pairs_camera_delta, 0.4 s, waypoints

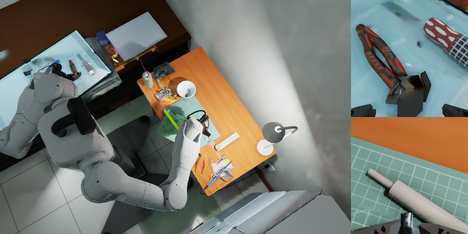R 146 47 1409, 32 -7 94, 74 64 -20, 16. L -603 -239 1440, 10 -33 94, 99 15 -5, 46. Camera 1393, 0 -30 -95

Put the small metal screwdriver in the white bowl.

R: position x=+2 y=-4 z=+8 rotation rx=+0.1 ry=-0.1 rz=-0.1 grip=+1 | L: rotation rx=-0.1 ry=+0.0 rz=+0.0 grip=+1
